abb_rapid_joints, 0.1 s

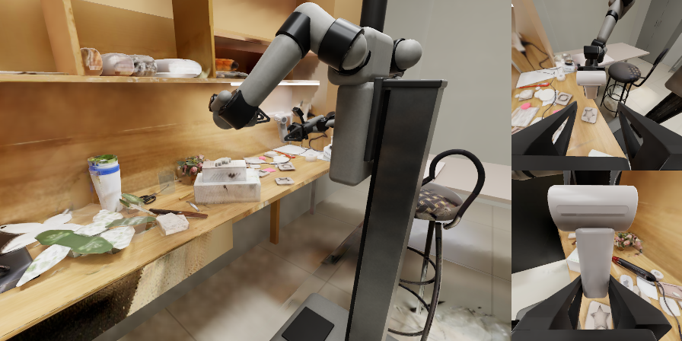R joints 7 92 -26 -126 44 -27 -28, 362 -160 228, 42 86 -29, 91 -42 4, 36. L joints -27 32 -34 -101 24 6 -84, 395 -56 320, -45 -84 -30, -88 47 0, 65. Camera -285 767 456, 63 -71 -33, -75 -66 0
T_ROB_R: MoveAbsJ [7.3,92.2,-26.1,-125.6,43.6,-26.8,-27.8], vmax, fine, tool0;
T_ROB_R: g_MoveTo 36.4;
T_ROB_L: MoveAbsJ [-27.0,31.8,-33.7,-101.5,23.5,5.8,-84.1], vmax, fine, tool0;
T_ROB_L: g_MoveTo 65.3;

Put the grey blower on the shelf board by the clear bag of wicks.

T_ROB_R: MoveAbsJ [7.9,89.3,-26.3,-126.1,44.4,-28.5,-27.2], vmax, fine, tool0;
T_ROB_R: g_MoveTo 0.0;
T_ROB_L: MoveAbsJ [-28.6,32.6,-35.0,-100.9,24.3,5.1,-83.2], vmax, fine, tool0;
T_ROB_L: g_MoveTo 64.9;
